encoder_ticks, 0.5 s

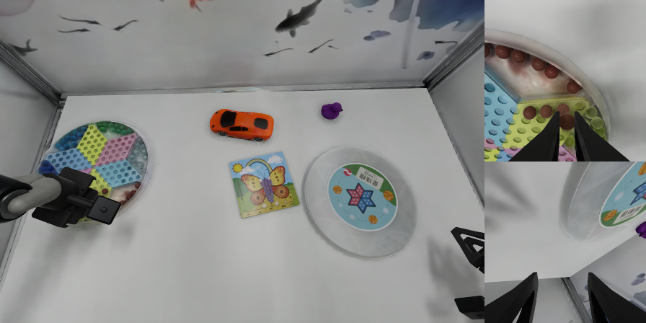R joints -38 91 -72 -95 -61 0 10, 377 -460 86, 69 7 -72, 39 80 46, 44. L joints -41 58 -50 -89 -24 -2 -68, 458 320 53, 1 0 -100, -95 32 -1, 12. Camera 350 -4 551, 39 -2 -92, -1 -100 1
1617,3088,1229,967,1355,2043,2165,44,1577,2710,1474,1031,1777,2029,1272,12

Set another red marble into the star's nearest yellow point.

1617,3088,1229,967,1355,2043,2165,45,1578,2732,1472,1027,1787,2014,1276,8
